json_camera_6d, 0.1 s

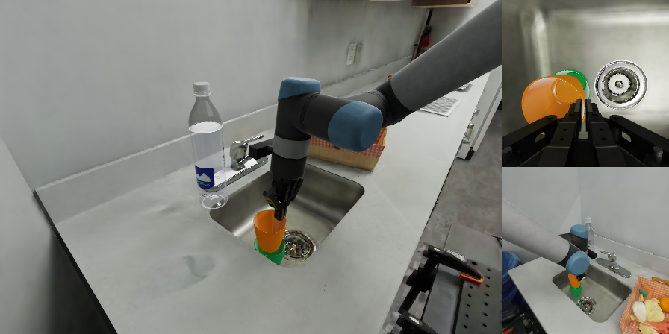R 71 107 596, -7 90 43, 68 -27 68, 5. Camera 552, -1 -86 -50
{"arm": {"position": [0.071, 0.107, 0.596], "rotation": [-0.731, -0.344, 0.590, 0.679, -0.273, 0.682], "gripper": 0.005}}

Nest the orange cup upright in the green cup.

{"arm": {"position": [0.073, 0.129, 0.607], "rotation": [-0.731, -0.337, 0.593, 0.679, -0.271, 0.683], "gripper": 0.000}}
